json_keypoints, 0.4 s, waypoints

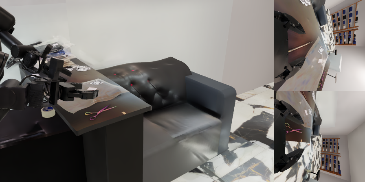R 373 -319 494, 92 30 -26, 31 -95 1, 103. L 399 148 373, 76 -43 -50, -49 -87 0, 103. Camera 52 -1306 944, 43 80 -41, 88 -48 0
{"right": {"points": [263.2, -354.4, 525.4, 354.2, -260.1, 493.8, 392.4, -377.0, 494.4]}, "left": {"points": [308.7, 199.3, 432.8, 369.3, 94.7, 373.2, 429.3, 201.8, 372.7]}}

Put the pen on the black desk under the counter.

{"left": {"points": [309.7, 198.3, 434.2, 370.9, 95.1, 374.6, 429.5, 198.7, 374.3]}}
